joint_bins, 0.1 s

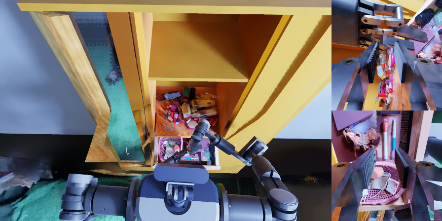R joints -41 86 34 -100 37 115 153, 401 -103 7, 18 0 -98, -98 -5 -18, 28. L joints 78 76 151 101 -139 20 23, 368 -59 70, 70 -71 -10, -17 -3 -98, 23. Camera -128 37 1254, 56 3 -83, 7 -100 1

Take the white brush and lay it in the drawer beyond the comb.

128 128 128 129 128 128 128 101 128 128 128 128 128 128 128 81
